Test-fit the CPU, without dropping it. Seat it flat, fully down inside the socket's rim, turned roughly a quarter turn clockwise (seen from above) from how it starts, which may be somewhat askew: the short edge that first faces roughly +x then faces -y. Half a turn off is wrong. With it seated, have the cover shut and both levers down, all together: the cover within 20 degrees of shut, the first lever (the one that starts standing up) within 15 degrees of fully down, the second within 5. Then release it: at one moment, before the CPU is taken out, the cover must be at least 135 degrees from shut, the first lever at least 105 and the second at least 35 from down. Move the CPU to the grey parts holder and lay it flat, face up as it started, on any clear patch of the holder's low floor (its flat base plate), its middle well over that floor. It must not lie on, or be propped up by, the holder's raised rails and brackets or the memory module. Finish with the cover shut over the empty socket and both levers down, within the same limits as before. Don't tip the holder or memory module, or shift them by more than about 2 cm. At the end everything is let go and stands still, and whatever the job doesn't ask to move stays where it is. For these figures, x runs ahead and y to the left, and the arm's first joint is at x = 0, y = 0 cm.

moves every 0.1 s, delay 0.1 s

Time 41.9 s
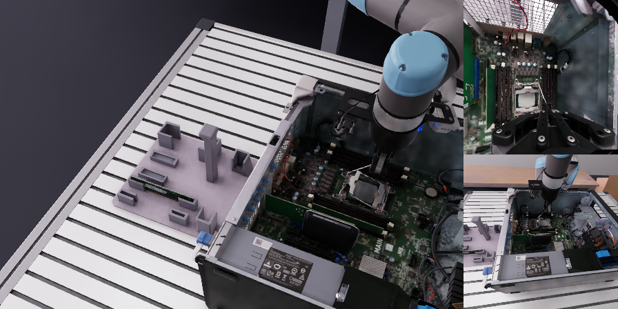C550 R570684402511597524541474588004

R507511497
R506510497
R505510498
R505509498
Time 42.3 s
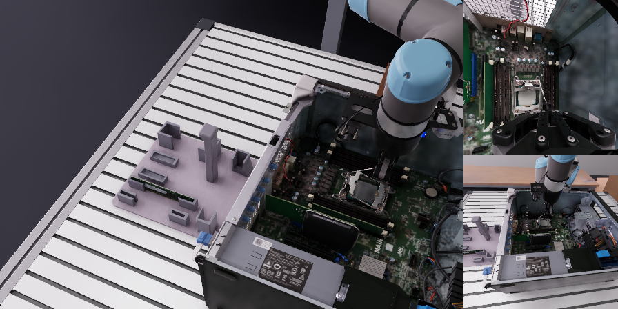C550 R572687401511597524541474588004

R504509498
R503508499
R503507499
R503507499
